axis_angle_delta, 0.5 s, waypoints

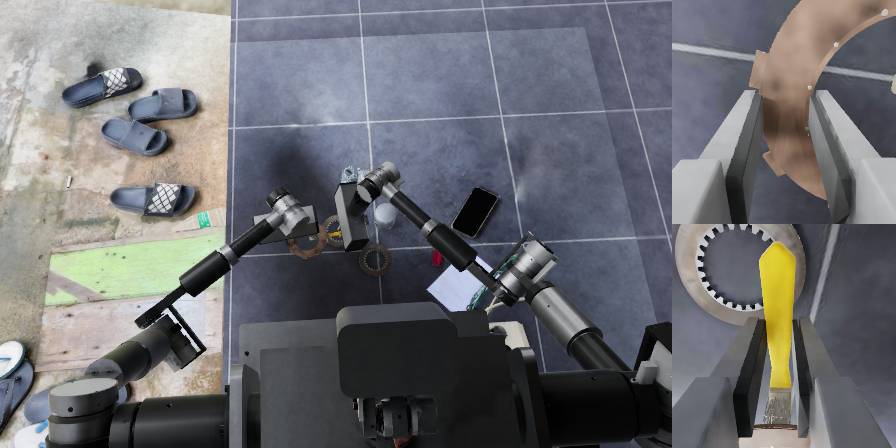R 482 24 96, 4 19 -98, -99 -13 -7, 10. L 460 159 108, 0 -1 -100, 14 -99 1, 17. Camera -6 54 1491, 34 -1 -94, -6 -100 -1

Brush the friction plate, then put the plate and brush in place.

right position: 0.0 -0.7 0.1; rotation: -0.53 0.33 0.78 0.2; gripper: 0.0
left position: -0.2 0.1 -0.1; rotation: 0.36 0.61 0.70 0.3; gripper: 0.0
